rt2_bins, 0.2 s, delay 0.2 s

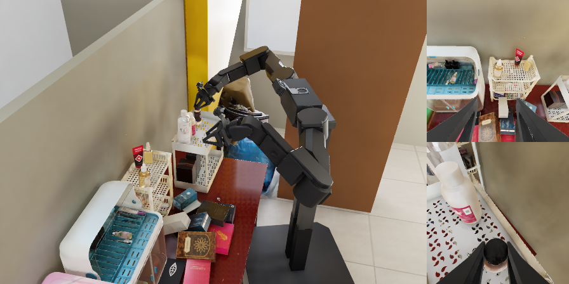R 429 -402 391, 68 46 -57, 57 -82 0, 26. L 437 272 635, 85 -32 -42, -35 -94 0, 46. Camera 552 1504 1459, -9 -82 -56, -99 11 0

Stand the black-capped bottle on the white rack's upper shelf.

0 128 128 124 128 128 128 219 128 128 128 128 128 128 136
